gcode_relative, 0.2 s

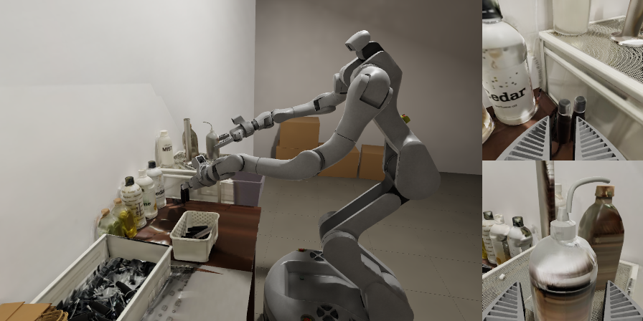R 648 -308 231, 83 44 -34, 47 -88 0, 98. L 715 -19 107, 65 -54 -53, -64 -77 0, 28. Camera 283 1220 708, 13 -93 -34, -99 -14 0

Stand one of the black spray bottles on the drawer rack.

T1 G91 G1 X0.0 Y0.0 Z0.0 A0.1 B0.0 C0.1 S99.8
T2 G91 G1 X10.1 Y-7.9 Z-7.9 A0.0 B0.0 C0.0 S27.5
